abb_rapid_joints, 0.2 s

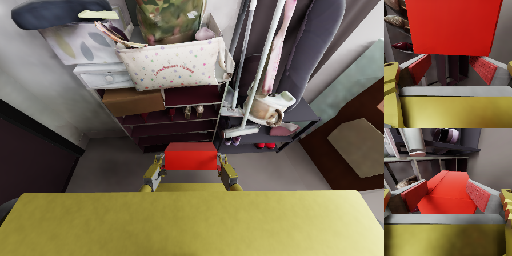R joints -133 92 -146 108 -82 -48 -20, 334 -157 -155, 79 14 -59, -60 1 -80, 72. L joints -47 -90 146 -109 82 48 19, 336 167 -154, 80 -14 -58, -59 -2 -80, 73. Torso joints 10. Base. Camera 63 -2 596, 56 0 -83, -1 -100 0
T_ROB_R: MoveAbsJ [-133.2,91.6,-146.3,107.8,-82.2,-48.0,-20.3], vmax, fine, tool0;
T_ROB_R: g_MoveTo 72.3;
T_ROB_L: MoveAbsJ [-47.0,-90.0,145.8,-108.6,82.0,47.7,18.9], vmax, fine, tool0;
T_ROB_L: g_MoveTo 72.6;
Set_torso [10.3];
Set_base [0.0,0.0,0.0];

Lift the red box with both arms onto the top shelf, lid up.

T_ROB_R: MoveAbsJ [-134.3,90.4,-145.3,106.3,-89.9,-45.4,-13.5], vmax, fine, tool0;
T_ROB_R: g_MoveTo 71.5;
T_ROB_L: MoveAbsJ [-45.8,-89.1,144.8,-106.7,90.3,45.4,11.3], vmax, fine, tool0;
T_ROB_L: g_MoveTo 72.4;
Set_base [0.0,0.0,0.7];
